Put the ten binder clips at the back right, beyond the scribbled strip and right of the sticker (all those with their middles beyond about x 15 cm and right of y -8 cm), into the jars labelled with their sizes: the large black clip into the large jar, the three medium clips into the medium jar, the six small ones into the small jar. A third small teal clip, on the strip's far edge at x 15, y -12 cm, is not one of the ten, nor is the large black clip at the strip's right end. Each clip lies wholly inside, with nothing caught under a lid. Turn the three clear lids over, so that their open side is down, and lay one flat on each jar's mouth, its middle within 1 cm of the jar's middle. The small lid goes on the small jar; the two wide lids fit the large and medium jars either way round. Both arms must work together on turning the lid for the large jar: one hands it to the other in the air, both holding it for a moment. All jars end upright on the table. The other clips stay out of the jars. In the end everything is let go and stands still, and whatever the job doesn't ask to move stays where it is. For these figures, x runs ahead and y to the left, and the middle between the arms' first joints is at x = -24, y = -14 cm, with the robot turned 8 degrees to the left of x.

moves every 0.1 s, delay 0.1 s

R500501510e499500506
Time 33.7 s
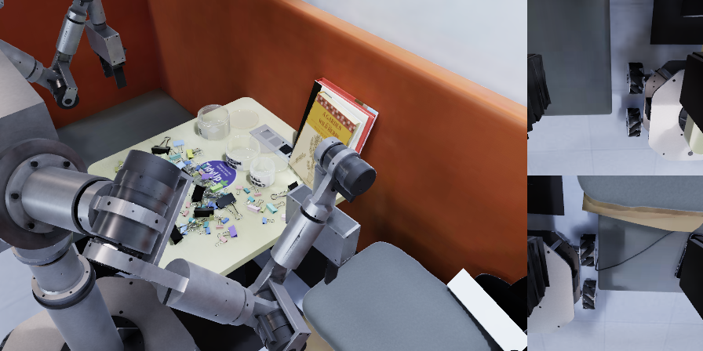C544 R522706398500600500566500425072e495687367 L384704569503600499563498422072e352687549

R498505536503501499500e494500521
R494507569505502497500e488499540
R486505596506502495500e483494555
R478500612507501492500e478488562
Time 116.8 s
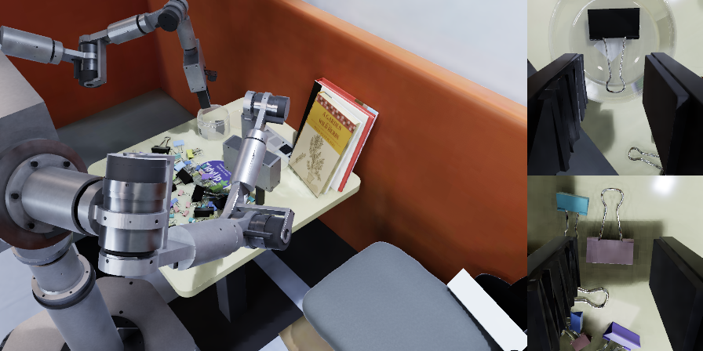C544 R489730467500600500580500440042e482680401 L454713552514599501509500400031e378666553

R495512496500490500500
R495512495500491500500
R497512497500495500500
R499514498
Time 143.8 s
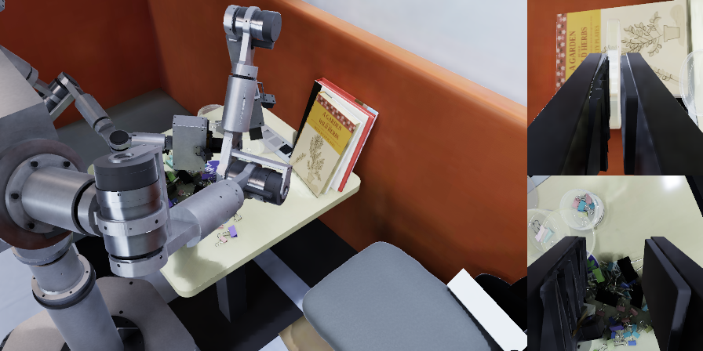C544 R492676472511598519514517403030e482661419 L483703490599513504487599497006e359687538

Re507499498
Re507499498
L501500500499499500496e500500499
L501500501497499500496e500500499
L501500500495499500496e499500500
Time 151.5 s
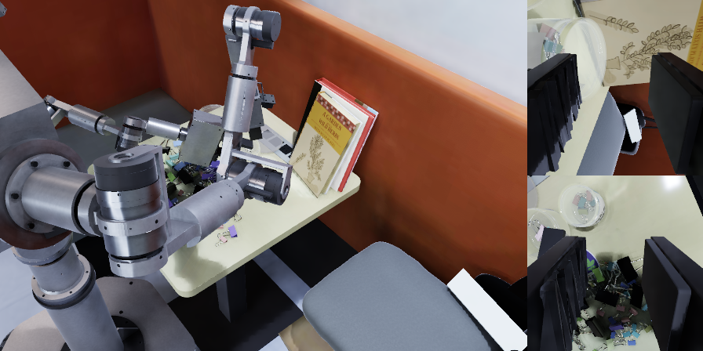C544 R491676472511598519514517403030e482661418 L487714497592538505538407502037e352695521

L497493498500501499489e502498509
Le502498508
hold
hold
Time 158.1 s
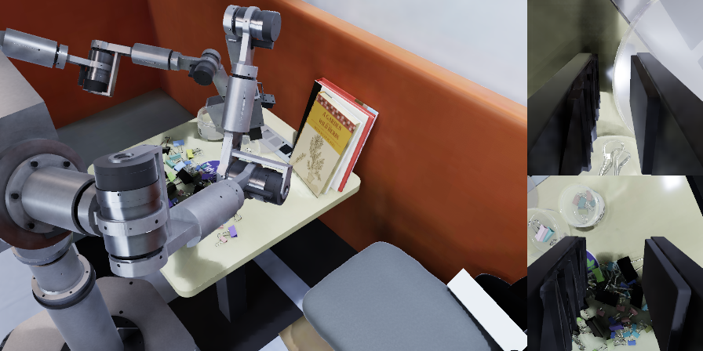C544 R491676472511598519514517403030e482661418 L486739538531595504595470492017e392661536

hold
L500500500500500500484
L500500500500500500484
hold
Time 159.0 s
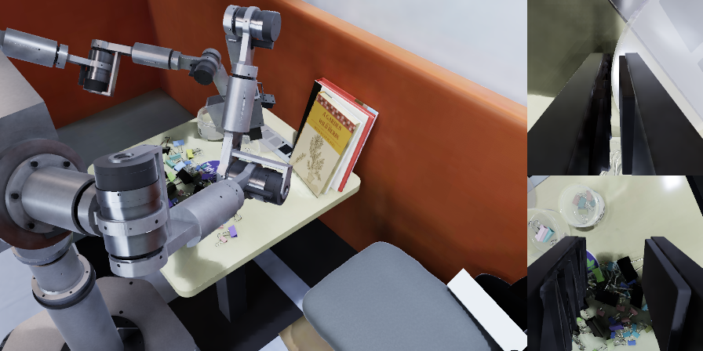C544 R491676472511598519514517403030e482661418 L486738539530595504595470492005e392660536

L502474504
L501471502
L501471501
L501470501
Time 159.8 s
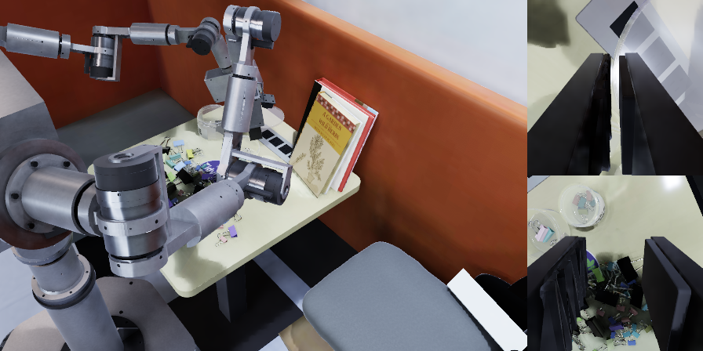C544 R491676472511598519514517403030e482661418 L487718541531595505595470492005e394654542

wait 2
L497499496499500500497e499501502
L488493487495500502497e495504505
L478486478491499504497e493506509
L471479474489499504497e489507513
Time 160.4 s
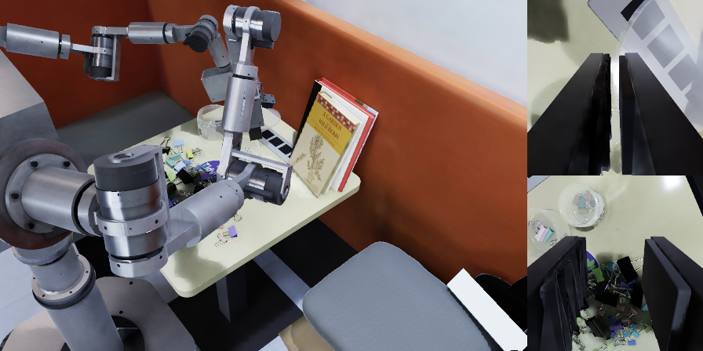C544 R491676472511598519514517403030e482661418 L483716537528596500596472494005e392655544

L464473476489500504497e487509514
L460471481490501505497e487509514
L463471486492502504497e488507512
L469478494495501502497e489507510
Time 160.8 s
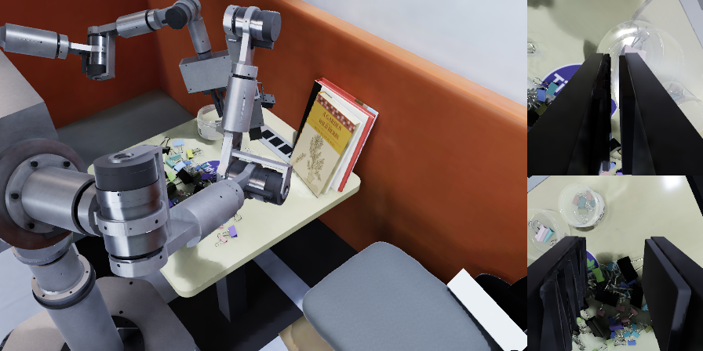C544 R491676472511598519514517403030e482661418 L466705528521597485598479497005e387658549

L482487498e492505506
L493495500e498501502
L499499499
hold
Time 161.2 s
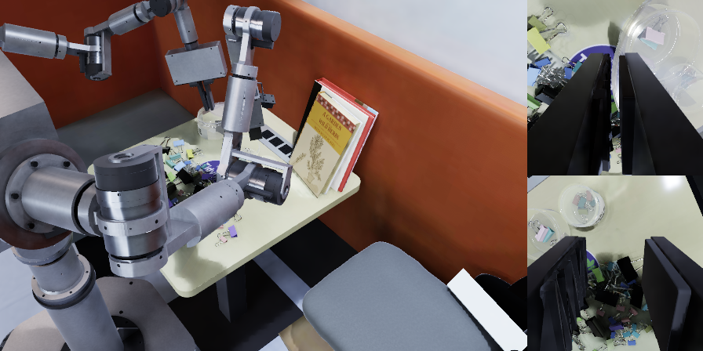C544 R491676472511598519514517403030e482661418 L460700527520596482598480497005e384660552

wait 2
R502501501501500500500e500501499
R506504505502503498500e501504497
R510507510504506496500e502507495
R515509514507507494500e502510492
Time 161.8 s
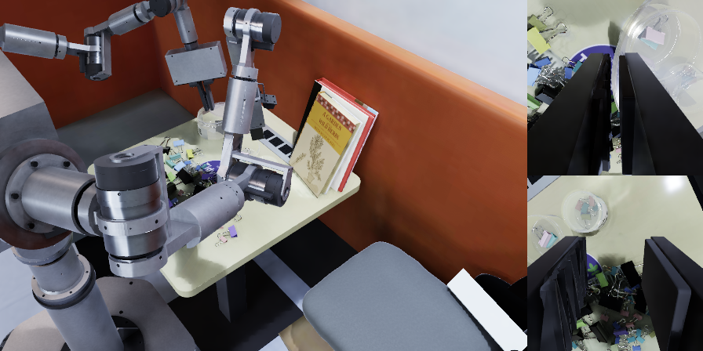C544 R493677474514597521511519403030e483663417 L460700526520596482598480498005e384660552

R519512517509509492500e502514489
R521513519510511491500e502515487
R522513521512511491500e502517485
R521512522514510491500e502518483
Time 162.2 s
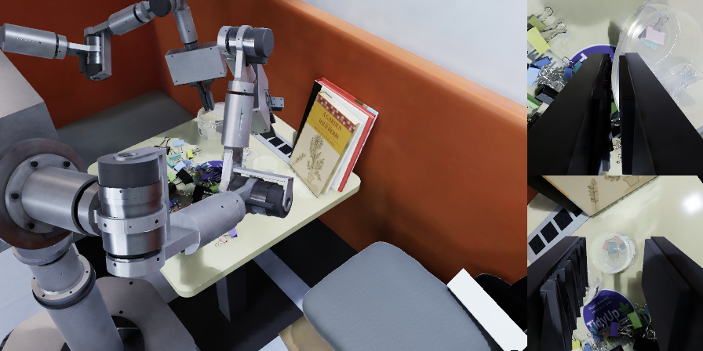C544 R502682482529590532500534406030e483668413 L460700526520596482598480498005e384660552

R518511524516509491500e502519481
R514510524517508491500e502520479
R508510523518506492500e501520477
R500508525519503493500e500520475
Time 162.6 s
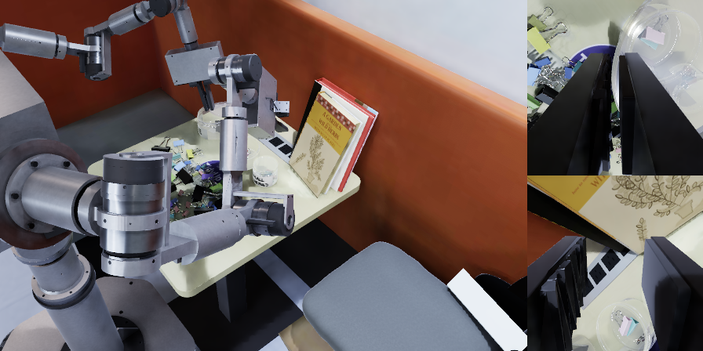C544 R509686494547574549494558419030e484677404 L460700526520596482598480498005e384660552

R492507523519500495500e500519475
R484507521520497498500e500518473
R476508518519496500500e499517472
R469508515517494501500e498515474
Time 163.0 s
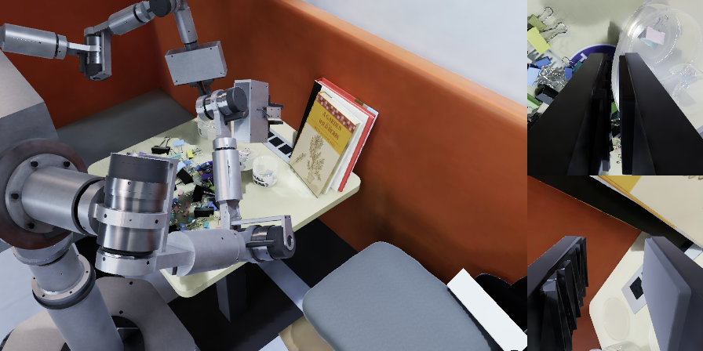C544 R505688504550552569498581441030e484685393 L460700526520596482598480498005e384660552

R463509510516492503500e499514474
R460510506514491505500e498512475
R458510503512491506500e497510477
R460508501511491506500e498508480
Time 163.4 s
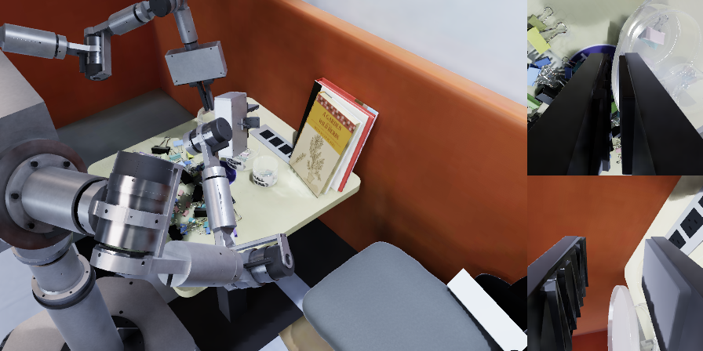C544 R488691509538535585499593462030e484690383 L460700526520596482598480498005e384660552

R464508498508492505500e498507482
R470508496506494505500e498505486
R477505497504495504500e499503490
R488503498502497502500e500502494
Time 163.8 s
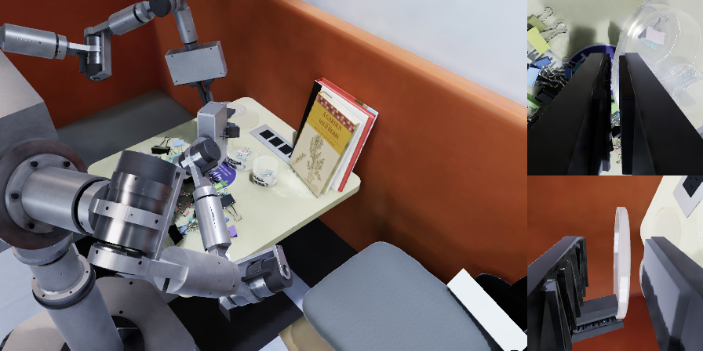C544 R474694508526527593495596474030e483693376 L460700526520596482598480498005e384660552

R496501499e500501497
hold
hold
hold
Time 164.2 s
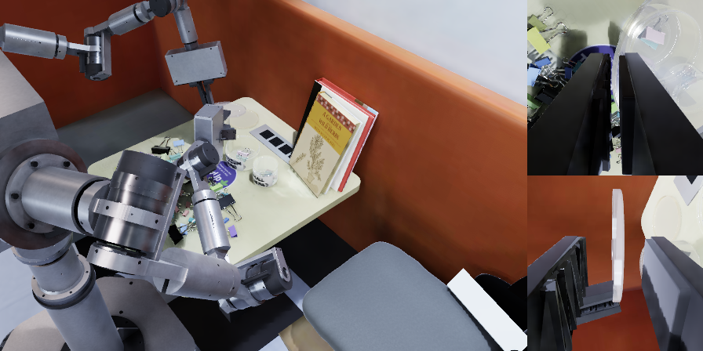C544 R472694508524526594494597475030e483694375 L460700526520596482598480498005e384660552

hold
R502503508e499499505
R504507522502500500500e497498513
R504508524503500500500e496498514
R502504511e498499507
R500501502
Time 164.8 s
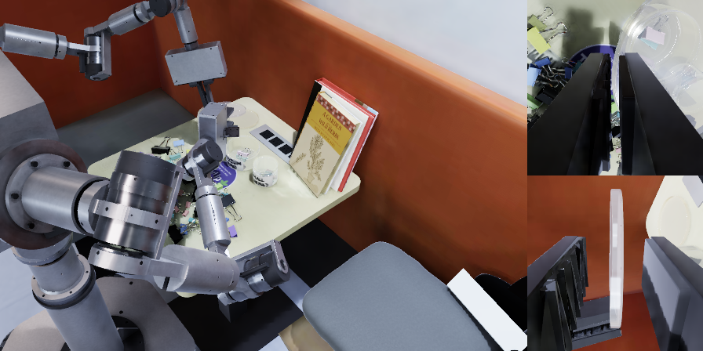C544 R473697515524523594494597478030e482693378 L460700526520596482598480498005e384660552

hold
hold
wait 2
R500500500500500500470
R500500500500500500470
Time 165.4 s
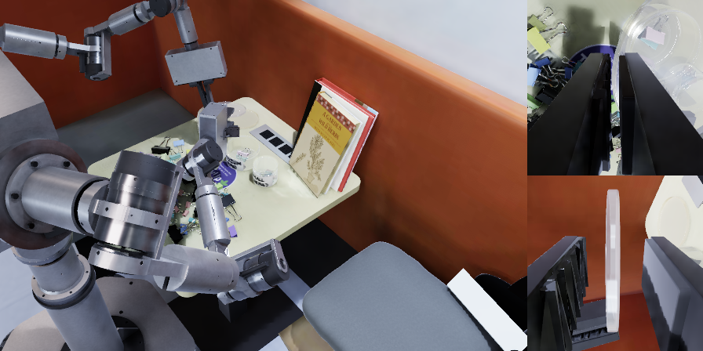C544 R473697515524523594494597478018e482693379 L460700526520596482598480498005e384660552

R500500500500500500495
R500500500500500500495
R500500500500500500495
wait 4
L501500500499500501514
L501500500499500501508
hold
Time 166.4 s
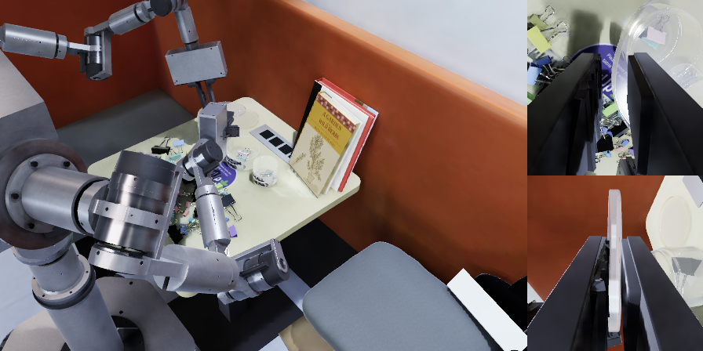C544 R473697515524523594494597478006e482693379 L459700527519596481598480498014e384660552

hold
hold
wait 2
L497485503
L494471506
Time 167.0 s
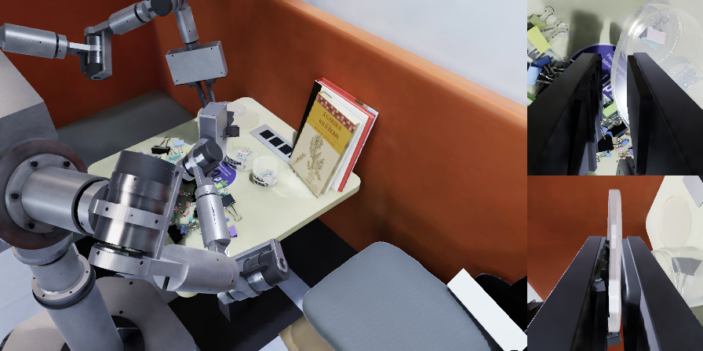C544 R473697515524523594494597478006e482693379 L459699527518596481598481498013e385659552

L488462507
L482458507
L480457507
L480457507
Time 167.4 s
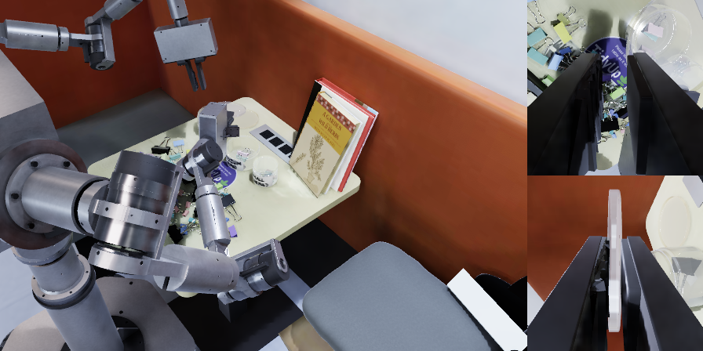C544 R473697515524523594494597478006e482693379 L453683529518596481598481498013e386654556

L490475504
L499493501
hold
hold
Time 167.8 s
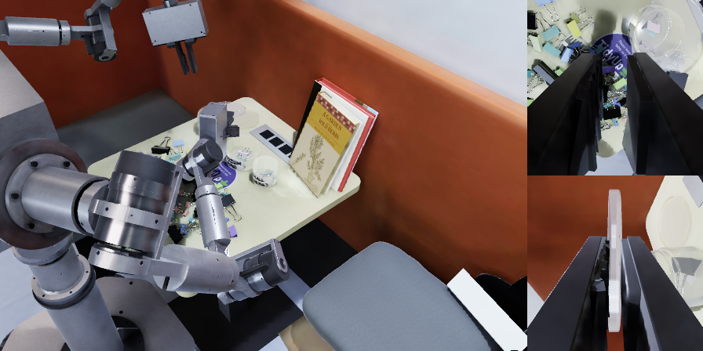C544 R473697515524523594494597478006e482693379 L449673531519596481598480498013e386650558

Re501500500
R500500500499499498495e501500500
R500501500499499496495e500500500
R501501499499499494495e500500500
R500501499497498492495e500500500
R500502499497498490495e500500500
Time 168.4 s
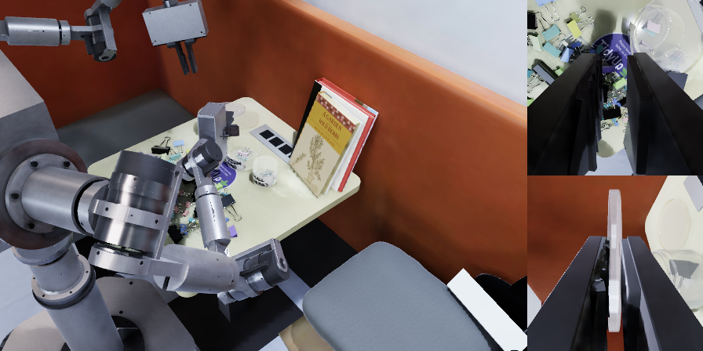C544 R473697515524523594501597476006e482693379 L449673531519596481598480498013e386650558

R500502499497498488495e500500500
R500503499496497487495e500500500
R500503499495496486495e500500500
R501503499495496484495e499500500
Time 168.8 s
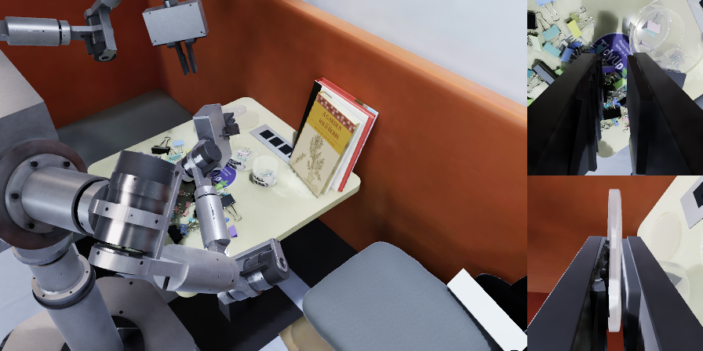C544 R473698515525524594520594471006e482693379 L449673531519596481598480498013e386650558

R500503499495496483495e499500500
R500503499494496482495e499500501
R500503498494496481495e500500500
R500503498494495480495e500500500
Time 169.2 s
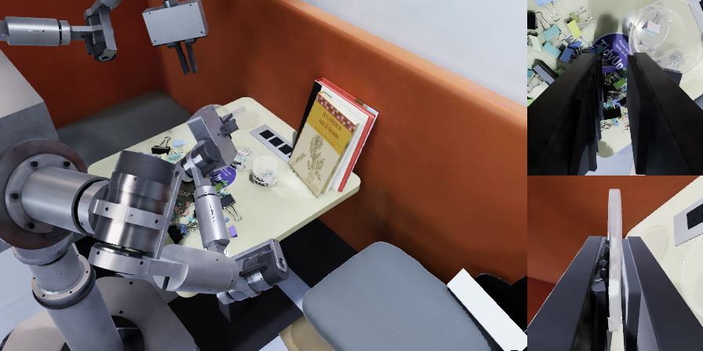C544 R474699514526525593546582466006e481693378 L449673531519596481598480498013e386650558

R500504498493494479495e500500500
R500504498493495478495e500500500
R500504498493495477495e499500501
R500504498492494477495e499500500
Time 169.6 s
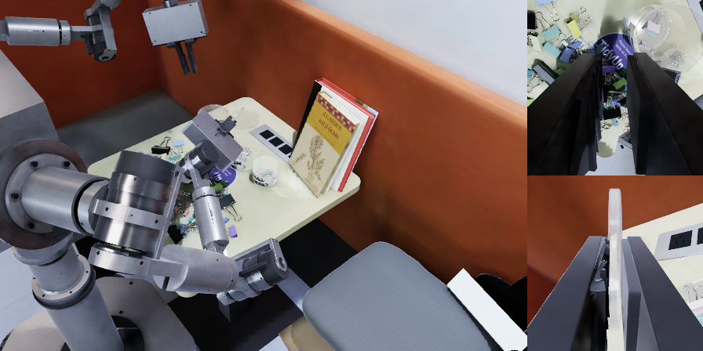C544 R474701513527526593572558463006e481693378 L449673531519596481598480498013e386650558

R500504498492494477495e499500500
R501504498492494477495e500500500
R500504498492493476495e500500500
R500504498492493476495e499500500
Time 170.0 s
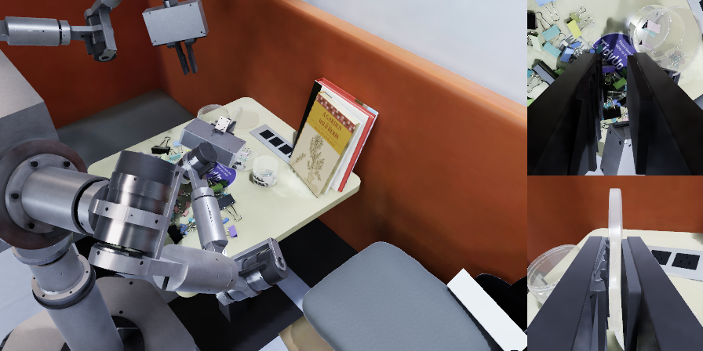C544 R474703512528528592591523465006e481693378 L449673531519596481598480498013e386650558

R501504498491493476495e499500500
R500504498491493476495e499500500
R500504498491493476495e499500500
R501503498491493476495e500500500
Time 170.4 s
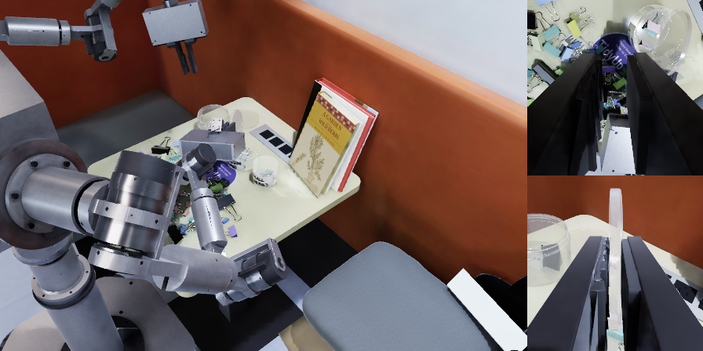C544 R474704511529529591595483475006e481693378 L449673531519596481598480498013e386650558

R500504498492493477495e500500500
R500504498492493478495e500500500
R501504497491493478495e499500500
R500503497491494478495e499500500
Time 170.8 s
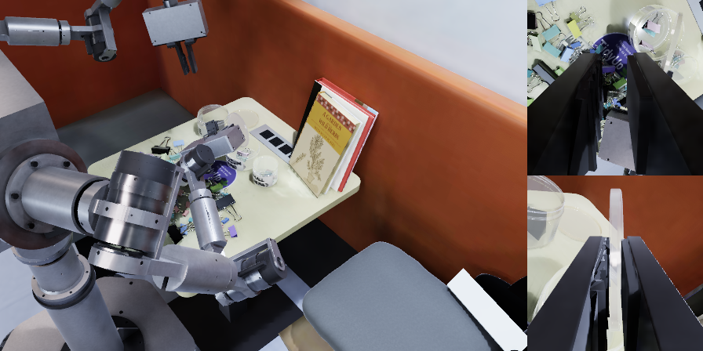C544 R475706511530531590587452488006e481693378 L449673531519596481598480498013e386650558

R500503498492494479495e499500500
R500503499492493480495e500500499
R501504498492493480495e500500499
R500503498493494481495e500500499
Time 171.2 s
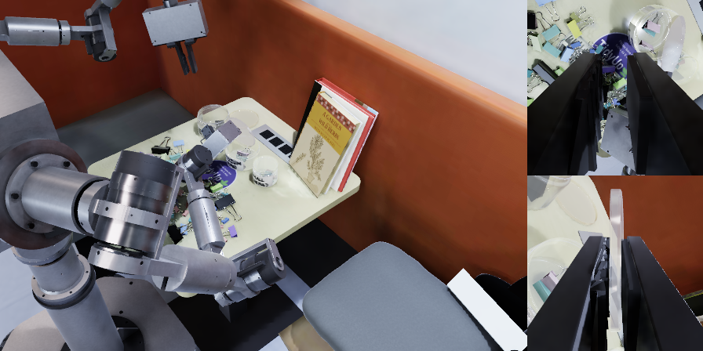C544 R475707509532533589564423505006e480694378 L449673531519596481598480498013e386650558

R500503498493495483495e500500500
R500502498493494484495e500500500
R500502498494494485495e500500499
R501502499494495486495e500500500
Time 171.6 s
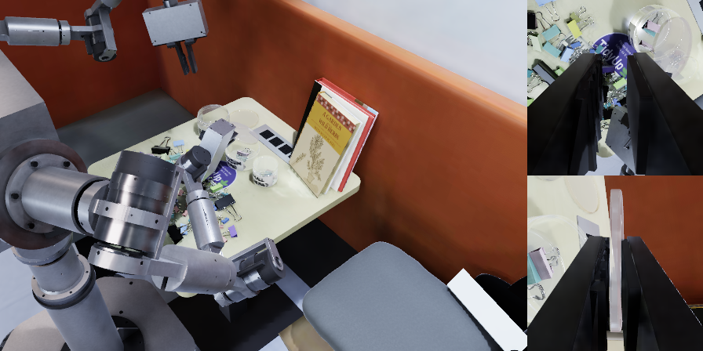C544 R475709509533534588541411519006e480694378 L449673531519596481598480498013e386650558

R500502499494496487495e500500501
R500502499495496489495e500500500
R500501499496496490495e500500499
R501501499497498492495e500500500
